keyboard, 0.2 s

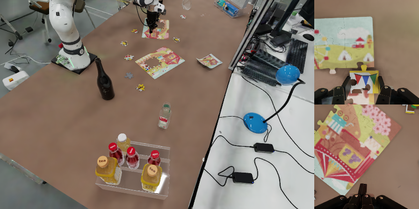R -1 799 1267, -1 100 1, 59 1 -80, 0. L 55 856 1573, -1 100 0, 7 0 100, 51. Camera 873, 5 82 56, 100 -6 0

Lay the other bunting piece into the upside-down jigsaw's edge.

L> x10
